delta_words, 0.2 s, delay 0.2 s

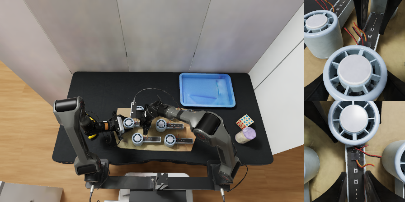R -56 958 358, -33 94 3, 4 -2 100, 20. L -130 984 362, 80 52 28, 31 4 -95, 59. Camera 1013, 0 89 46, 100 0 0

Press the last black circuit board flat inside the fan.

R right 15 near 2 tipright 2 close 20 L left 1 down 2 near 1 tipleft 1 close 41
